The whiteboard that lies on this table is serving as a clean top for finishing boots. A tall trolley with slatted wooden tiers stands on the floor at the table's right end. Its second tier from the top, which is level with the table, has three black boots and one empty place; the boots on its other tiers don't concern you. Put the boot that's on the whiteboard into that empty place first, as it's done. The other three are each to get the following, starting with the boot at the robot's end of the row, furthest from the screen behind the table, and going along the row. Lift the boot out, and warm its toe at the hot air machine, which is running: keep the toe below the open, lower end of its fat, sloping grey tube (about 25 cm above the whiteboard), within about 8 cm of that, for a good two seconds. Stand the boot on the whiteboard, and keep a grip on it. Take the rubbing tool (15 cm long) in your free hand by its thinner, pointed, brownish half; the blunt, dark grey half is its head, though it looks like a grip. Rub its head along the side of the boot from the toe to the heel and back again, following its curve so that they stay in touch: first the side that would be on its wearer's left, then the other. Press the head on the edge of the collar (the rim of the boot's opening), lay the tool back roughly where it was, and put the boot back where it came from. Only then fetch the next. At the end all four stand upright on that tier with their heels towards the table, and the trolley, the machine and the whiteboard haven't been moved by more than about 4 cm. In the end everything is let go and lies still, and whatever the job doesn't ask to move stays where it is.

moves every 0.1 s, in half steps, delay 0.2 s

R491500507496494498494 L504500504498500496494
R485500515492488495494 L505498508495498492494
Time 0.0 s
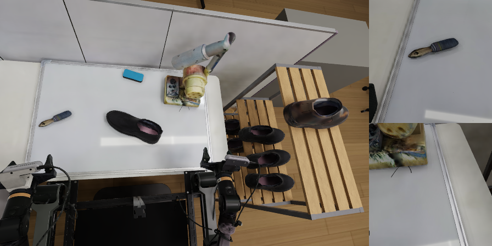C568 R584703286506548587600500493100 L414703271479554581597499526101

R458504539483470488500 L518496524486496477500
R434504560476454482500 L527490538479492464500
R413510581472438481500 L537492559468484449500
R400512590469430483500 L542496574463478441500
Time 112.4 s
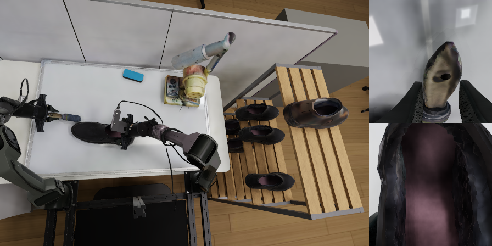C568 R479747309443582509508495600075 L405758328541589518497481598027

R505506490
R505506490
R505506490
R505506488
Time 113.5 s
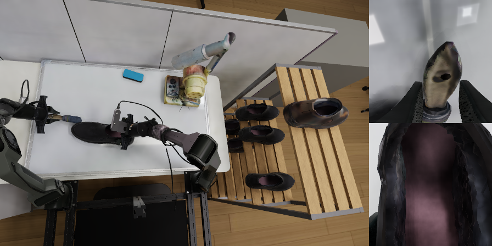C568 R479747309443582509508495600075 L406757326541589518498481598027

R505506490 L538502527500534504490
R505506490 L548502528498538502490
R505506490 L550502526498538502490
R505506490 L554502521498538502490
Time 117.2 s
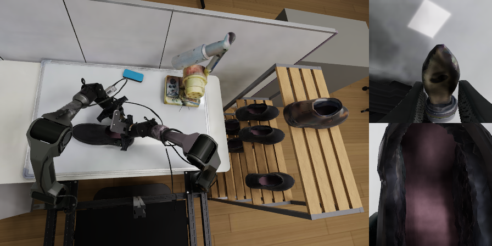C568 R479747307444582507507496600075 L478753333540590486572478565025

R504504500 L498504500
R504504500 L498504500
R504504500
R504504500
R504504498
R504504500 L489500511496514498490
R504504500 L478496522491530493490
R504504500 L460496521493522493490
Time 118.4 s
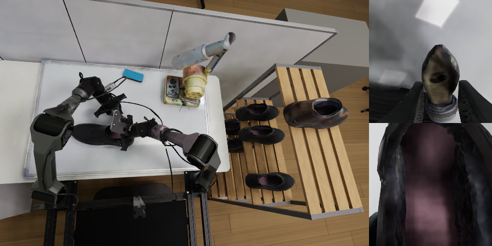C568 R479747307444582507507496600075 L475754336541589478578479560025

R504504500 L428492494498486498490
R504504500 L430492496500488498490
R504504502 L432492496502490498490
R504504502 L434492498502492498490
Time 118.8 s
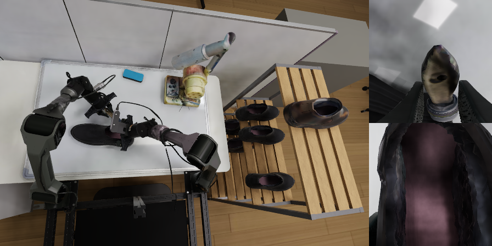C568 R478747307444583507507496600075 L463754335542588479572482567025

R504504502 L436492500502492498490
R506504503 L436492500502492498490
R506504503 L436490500502492500490
R506504503 L436490502502492500490
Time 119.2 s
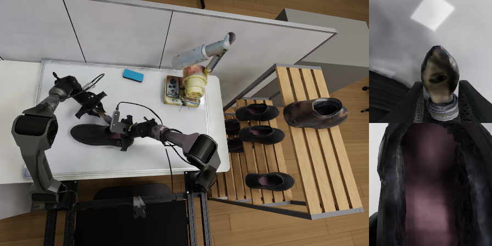C568 R478747307444583507506496600075 L453755335543588480569482570025

R506504505 L436490502502492498490
R506504505 L436490502504490498490
R504504502 L436490502504488498490
R504504502 L436492500504486498490
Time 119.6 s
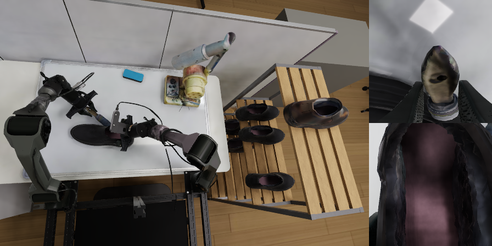C568 R478747307444583507506496600075 L443755335543588482566483573025

R506504505 L434490498504482498490
R506504505 L432492496502478498490
R506504505 L430492494504478500490
R506504505 L431494490504474500490
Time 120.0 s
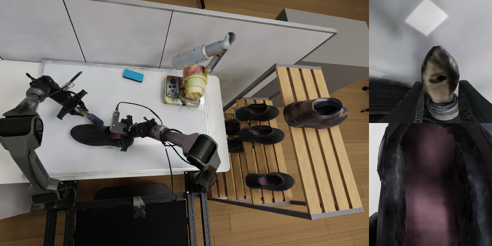C568 R478747307444583507506496600075 L434756335545588485560482578025

R505504507 L431494486504470500490
R505504507 L431494482504466500490
R505504507 L431494480506464501490
R505504507 L434494476506462499490
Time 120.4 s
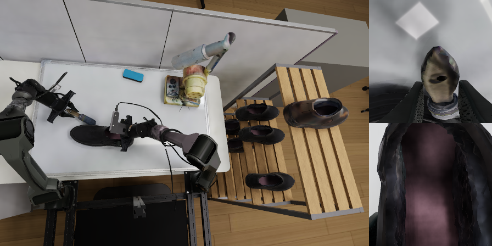C568 R478747306444583506504495600075 L423756332546588491549483585025

R507504509498506500490 L436496474506460499490
R507504509498506500490 L442496471506460501490
R507504509498506500490 L444496471506460501490
R507504509498506500490 L454496474506466503490
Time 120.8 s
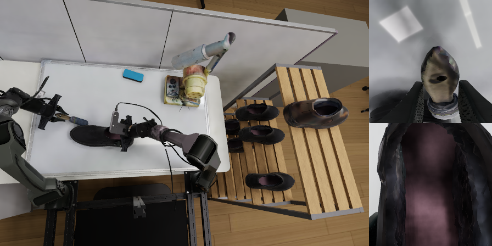C568 R478747306444583506503495600075 L413757326548588499532483593025

R507504509498508500490 L460496478506470503490
R507504509498508500490 L470494493506482501490
R507504509498508500490 L474494504506490501490
R507504509498508500490 L474490520506496499490
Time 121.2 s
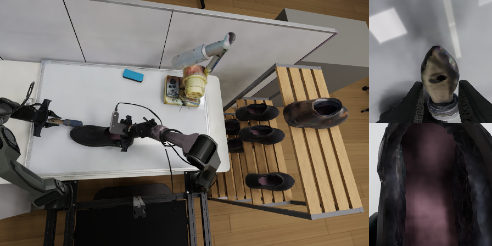C568 R478747306444583506503495600075 L408757320547588507516483597025

R507504509498508500490 L473488534504498496490
R507504509498508500490 L482474547504494496490
R507504509498508500490 L491464553504490498490
R507504509498508500490 L511444553506486501490
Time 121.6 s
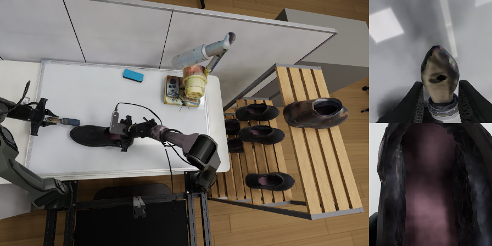C568 R478747306444583506503495600075 L405757322548587508515482597025

R507504509498508500490 L531432553510484501490
R507504509498508500490 L554414547515496507490
R507504509498508500490 L568400544523508512490
R507504509498508500490 L581394537529524517490
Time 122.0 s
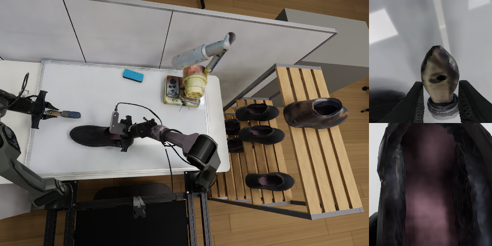C568 R478747306444583506503495600075 L407751330547588512512480597025

R507504509498508500490 L586394528532538523490
R507504509498508500490 L589396518536548527490
R507504509498508500490 L591396512538556529490
R507504509498508500490 L596404502540562530490
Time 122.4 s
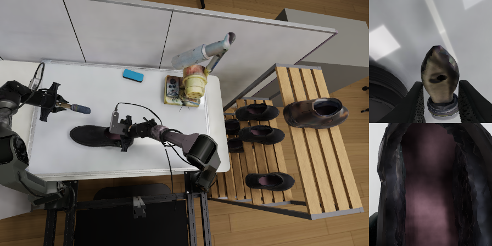C568 R478747306444583506503495600075 L421736335540590516531470590025

R507504509498508500490 L599410497542568530490
R507504509498508500490 L593426490538566525490
R507504509498508500490 L585438489534560523490
R507504509498508500490 L559454491527542516490
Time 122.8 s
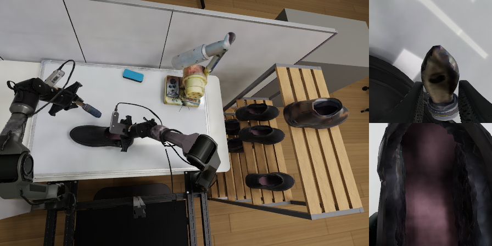C568 R478747306444583506503495600075 L438723334532593519566463565025

R507504509498508500490 L538466497519528510490
R507504509498508500490 L518474506514512503490
R507504509498508500490 L507478509510504499490
R507504509498508500490 L501478510510500499490
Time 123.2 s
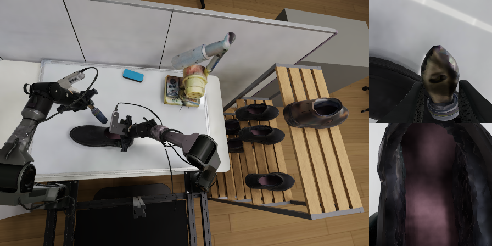C568 R478747306444583506503495600075 L448718332529594520583465543025

R507504509498508500490 L501478512510498497490
R507504509498508500490 L501478512510498497490
R507504509498508500490 L501478510510498497490
R507504509498508500490 L501480510508498497490
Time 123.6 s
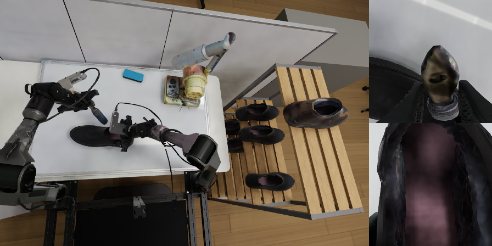C568 R478747306444583506503495600075 L449718332529594520584465541025

R507504509498508500490 L501486510506498499490
R507504509498508500490 L501492508
R507504509498508500490 L500496504
R507504509498508500490
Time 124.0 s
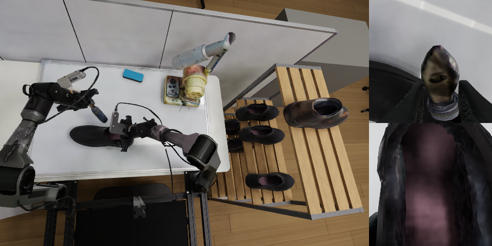C568 R478747306444583506503495600075 L449716333529593523584464540025

R507504509498508500490
R507504509498508500490
R507504509498508500490
R507504509498508500490 L500502498
R507504509498508500490 L502502496
R507504509498508500490 L505508488500496500490
R507504509498508500490 L508514479
R507504509498508500490 L515522471500496500490
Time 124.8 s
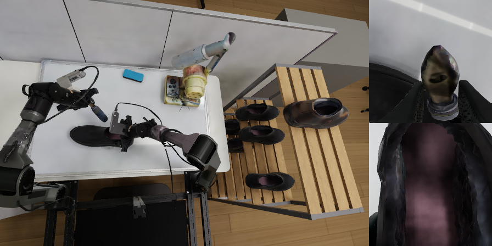C568 R478747306444583506503495600075 L449715333529592524584463539025

R507504509498508500490 L517526469
R507504509498508500490 L519526472
R507504509498508500490 L520526476
R507504509498508500490 L518524477
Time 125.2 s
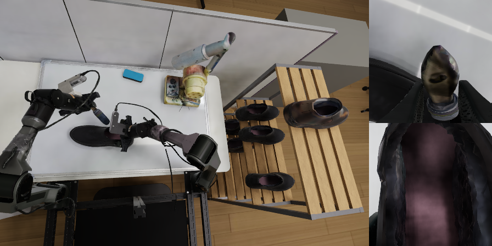C568 R478747306444583506503495600075 L451717329530592526583462541025

R507504509498508500490 L516522479
R507504509498508500490 L512522479494500503490
R507504509498508500490 L510522477492502503490
R507504509498508500490 L508522477492502503490
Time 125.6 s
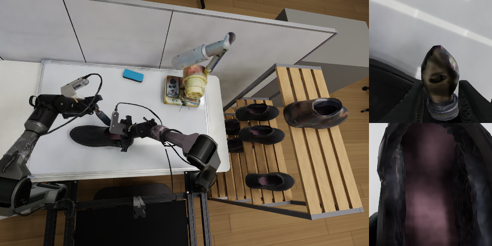C568 R478747306444583506503495600075 L453718328529591530582460541025

R507504509498508500490 L506522476492504503490
R507504509498508500490 L506520478490504503490
R507504509498508500490 L506520478490504503490
R507504509498508500490 L506520478490504503490
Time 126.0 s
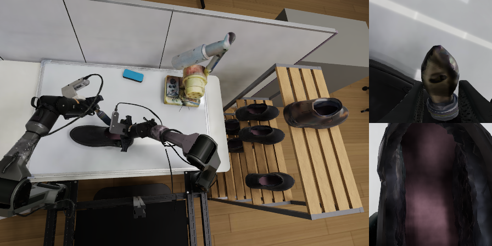C568 R478747306444583506503495600075 L453718328529591531581460542025

R507504509498508500490 L506520478490506503490
R507504509498508500490 L504520478490506501490
R507504509498508500490 L504518480492504501490
R507504509498508500490 L504516482492504501490
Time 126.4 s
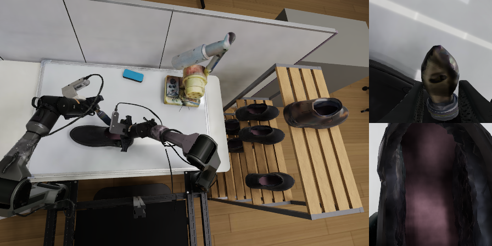C568 R478747306444583506503495600075 L454718328529591531582460542025

R507504509498508500490 L504516482492504501490
R507504509498508500490 L504514482492504501490
R507504509498508500490 L503514484492504501490
R507504509498508500490 L499510486492504501490
R507504509498508500490 L497508488492504501490
R507504509498508500490 L486500499492504501490
R507504509498508500490 L473490508492504501490
R507504509498508500490 L454484518492496499490
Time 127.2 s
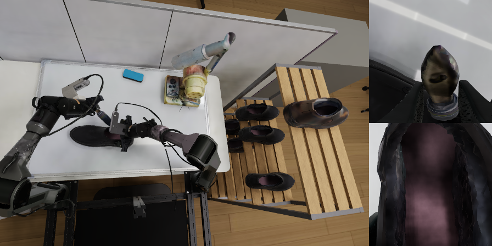C568 R478747306444583506503495600075 L454718328529591531581460542025

R507504509498508500490 L435476526494490499490
R507504509498508500490 L413488532490468495490
R507504511498508500490 L396496541489448489490
R507504511498508500490 L384516542485426483490
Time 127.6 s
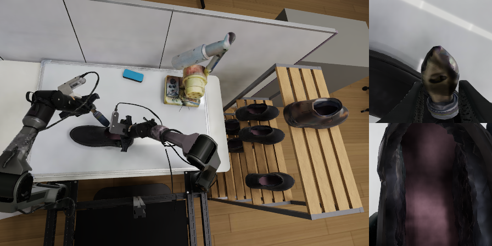C568 R478747306444583506503495600075 L448719328529593522581464547025

R507504509498508500490 L378530539484412480490
R507504509498508500490 L377548527478406480490
R507504509498508500490 L374564517474404480490
R507504511498508500490 L373574509474404480490
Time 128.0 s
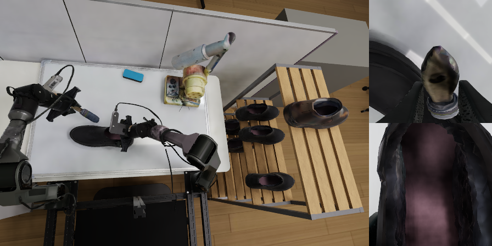C568 R478747306444583506503495600075 L432725328529594516556469577025

R507504509498508500490 L371578505476404482490
R507504509498508500490 L371580501477404484490
R507504511498508500490 L372582499477404486490
R507504511498508500490 L382578500483416490490
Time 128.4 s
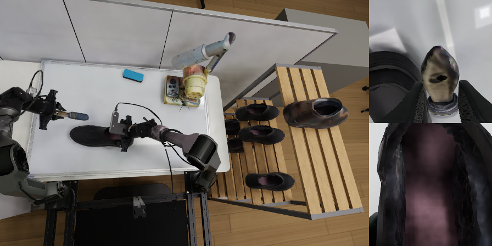C568 R478747306444583506503495600075 L416740324534594509509487599025

R507504509498508500490 L394574501489426493490
R507504509498508500490 L417566507496446500490
R507504509498508500490 L437560513502462504490
R507504511498508500490 L450546518505476507490
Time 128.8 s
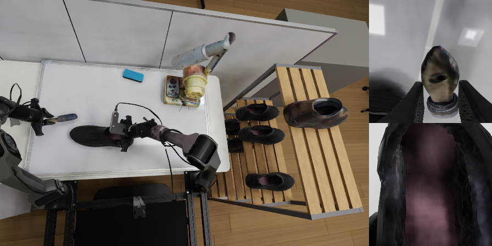C568 R478747306444583506503495600075 L402755319538592509468504595025

R507504511498508500490 L458536522507484509490
R507504509498508500490 L460522523509488509490
R507504509498508500490 L460516521509490511490
R507504511498508500490 L460512519509490513490
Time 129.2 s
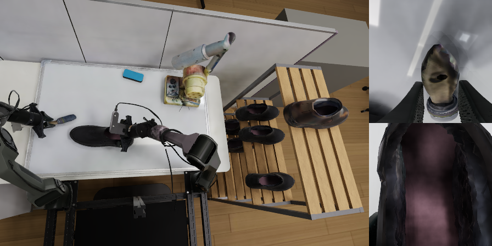C568 R478747306444583506503495600075 L401762319540591510460507591025

R507504511498508500490 L458508516507490513490
R507504509498508500490 L458508516507490513490
R507504509498508500490 L458506516507492513490
R507504509498508500490 L458506516507492513490
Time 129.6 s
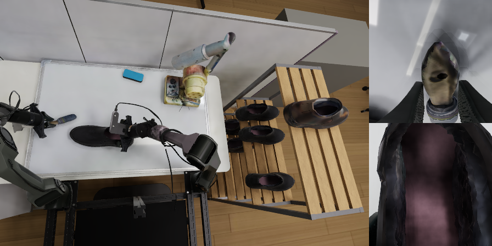C568 R478747306444583506503495600075 L401763319540591511460507591025

R507504509498508500490 L463506515507492511490
R507504509498508500490 L467502513505494508490
R507504509498508500490 L477500510503496506490
R507504511498508500490 L489498507
R507504511498508500490
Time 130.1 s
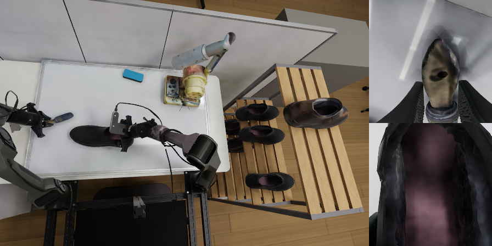C568 R478747306444583506503495600075 L397764320536592514456503590025

R507504509498508500490
R507504509498508500490 L502498498
R507504511498508500490 L504498498
R507504509498508500490 L504498498
R507504509498508500490 L504498498
R507504509498508500490
R507504511498508500490 L502498500500500500532
R507504511498508500490 L502498500500500500532
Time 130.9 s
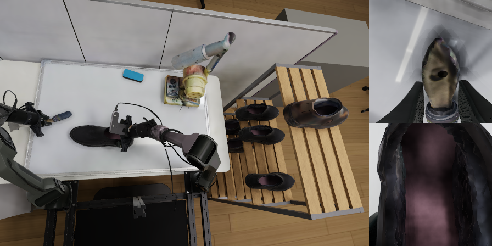C568 R478747306444583506503495600075 L396764321535592515456502590025

R507504509498508500490 L502498500500500500525
R507504509498508500490 L502498500500500500506
R507502509498508500490 L498488498
R507500509498508500490 L494480497
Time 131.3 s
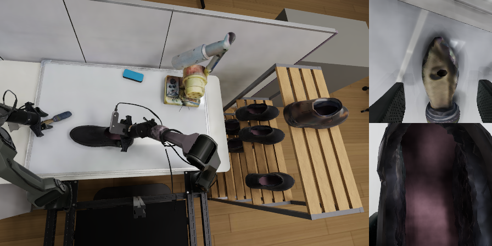C568 R478747306444583506503495600075 L395764321534593515456502590055

R505482508498506500490 L485454491502498500500
R503466506 L477430486500494498500
R502442504500504502490 L472414479500490498500
R497418506504500504490 L472408473500488498500
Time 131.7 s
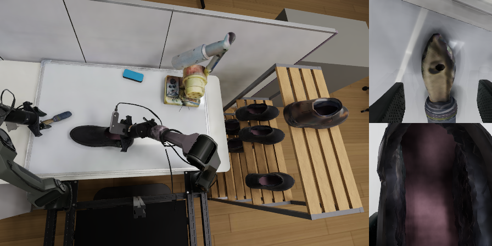C568 R478747306445583506504496600075 L394761320533593516455501589056

R489400513507500509490 L480428476498490498500
R480386524509506515490 L488448481498492498500
R471390538510512521490 L497472488
R463396551514518527490 L501484492
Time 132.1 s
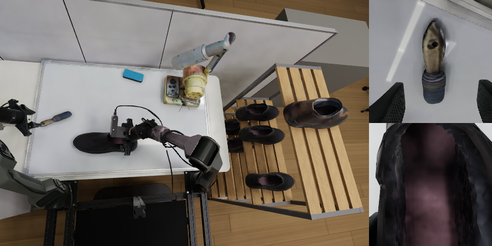C568 R483745300454589497495501600075 L389748317532593519449500586056

R459402559515520531490 L502490496
R456406562515522531490 L502492496
R454408562515522531490 L502492498
R456408562515522531490 L502492498
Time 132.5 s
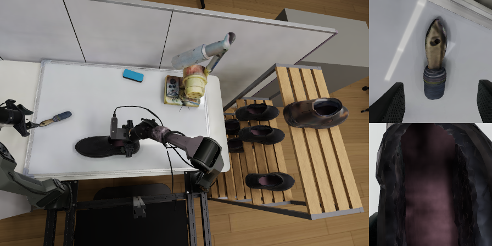C568 R485743297457590494492503600075 L389746317532593518448501585056

R456410562517520534490 L500494498
R457410560517520534490 L500496498
R459422555515518529490
R468444545510516523490
